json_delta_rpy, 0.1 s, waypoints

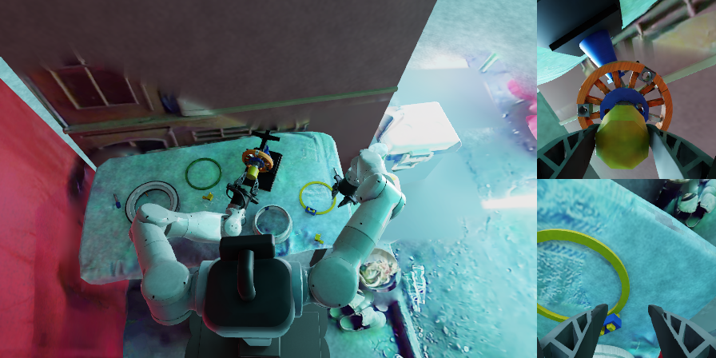R 424 -357 77, -14 30 -94, -90 -43 0, 42. L 519 -3 164, 94 -35 1, 30 81 50, 43. Camera -169 -33 1320, 50 -3 -86, -5 -100 0

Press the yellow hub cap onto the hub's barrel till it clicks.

{"right": {"position": {"x": -0.3, "y": -0.4, "z": 0.3}, "rotation": {"roll": 0.1, "pitch": 0.1, "yaw": -0.5}, "grip": 0.50}, "left": {"position": {"x": 3.2, "y": -0.9, "z": 0.1}, "rotation": {"roll": 0.0, "pitch": 0.1, "yaw": 0.1}, "grip": 0.36}}
